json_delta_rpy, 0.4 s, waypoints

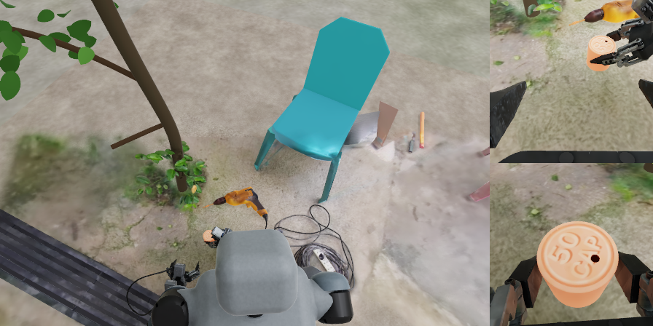R 416 195 107, 36 70 -61, 89 -46 -1, 61. L 261 272 244, 81 -14 -57, -16 -99 1, 101. Camera -108 23 1607, 54 -3 -84, -7 -100 -1

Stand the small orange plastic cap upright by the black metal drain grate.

{"right": {"position": {"x": -18.9, "y": 44.8, "z": -15.5}, "rotation": {"roll": -0.2, "pitch": 0.3, "yaw": 1.3}, "grip": 0.20}, "left": {"position": {"x": 0.3, "y": -0.1, "z": 0.3}}}
